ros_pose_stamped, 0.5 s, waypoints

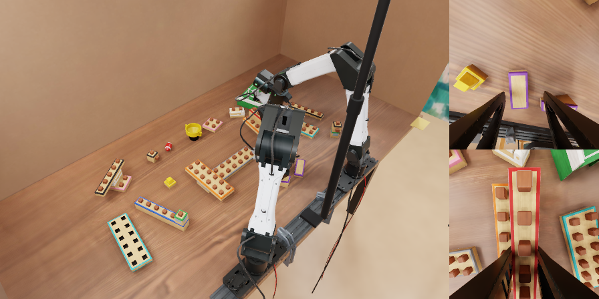R 376 -213 65, 26 -4 -97, -15 -99 0, 31. L 174 -62 46, 1 -5 -100, 43 -90 5, 58. Camera -251 601 912, 52 -48 -70, -68 -73 0
right_pose: {position: {x: 0.3764, y: -0.2127, z: 0.0646}, orientation: {x: 0.989, y: -0.073, z: 0.130, w: 0.009}}
right_gripper: {position: 0.0314}
left_pose: {position: {x: 0.1744, y: -0.0620, z: 0.0459}, orientation: {x: 0.975, y: 0.223, z: 0.002, w: 0.027}}
left_gripper: {position: 0.0584}

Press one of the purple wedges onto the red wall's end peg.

right_pose: {position: {x: 0.3762, y: -0.2127, z: 0.0645}, orientation: {x: 0.989, y: -0.073, z: 0.130, w: 0.010}}
right_gripper: {position: 0.0190}
left_pose: {position: {x: 0.1724, y: -0.0546, z: 0.0175}, orientation: {x: 0.975, y: 0.223, z: 0.001, w: 0.000}}
left_gripper: {position: 0.0597}
